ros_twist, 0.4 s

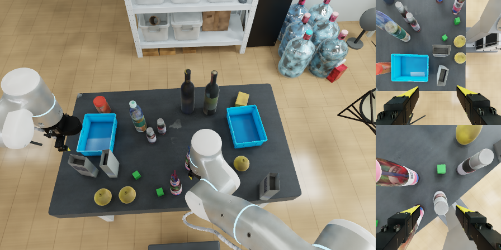R 412 -82 136, 2 2 -100, -64 -77 -3, 69. L 552 447 316, 0 0 -100, -100 -1 0, 70. Camera 95 -17 1204, 50 -2 -87, -4 -100 0

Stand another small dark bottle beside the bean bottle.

right_twist: {linear: {x: -0.001, y: 0.000, z: -0.154}, angular: {x: -0.02, y: 0.01, z: 0.00}}
right_gripper: {position: 0.070}
left_twist: {linear: {x: 0.000, y: 0.000, z: 0.000}, angular: {x: 0.00, y: 0.00, z: 0.00}}
left_gripper: {position: 0.070}
